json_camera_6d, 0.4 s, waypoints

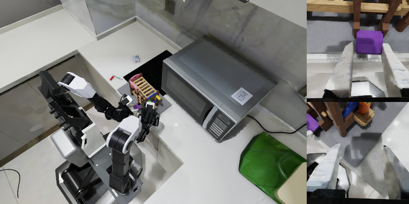R -13 75 1024, 17 -30 94, 98 18 -12, 57. L -116 39 1096, 66 -15 74, 62 67 -41, 35. Camera 989, 0 -53 -85
{"right": {"position": [-0.013, 0.075, 1.024], "rotation": [0.137, -0.936, -0.324, 0.976, 0.183, -0.115], "gripper": 0.057}, "left": {"position": [-0.116, 0.039, 1.096], "rotation": [0.433, -0.724, -0.537, 0.617, 0.672, -0.409], "gripper": 0.035}}

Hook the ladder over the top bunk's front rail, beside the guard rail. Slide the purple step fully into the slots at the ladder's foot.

{"right": {"position": [-0.013, 0.075, 1.024], "rotation": [0.138, -0.937, -0.322, 0.976, 0.183, -0.117], "gripper": 0.058}, "left": {"position": [-0.106, 0.033, 1.100], "rotation": [0.435, -0.725, -0.534, 0.614, 0.673, -0.413], "gripper": 0.000}}
